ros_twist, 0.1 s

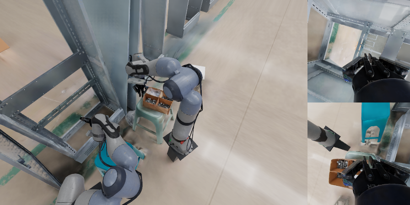R 419 -307 207, -39 23 -89, 77 61 -18, 19. L 506 181 193, 82 53 -21, 2 36 93, 13. Camera -227 20 1208, 44 -31 -84, -58 -82 0

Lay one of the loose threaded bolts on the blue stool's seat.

right_twist: {linear: {x: 0.009, y: -0.070, z: -0.023}, angular: {x: -0.17, y: -0.36, z: 0.09}}
right_gripper: {position: 0.019}
left_twist: {linear: {x: 0.067, y: 0.100, z: -0.021}, angular: {x: 0.13, y: 0.02, z: 0.22}}
left_gripper: {position: 0.000}
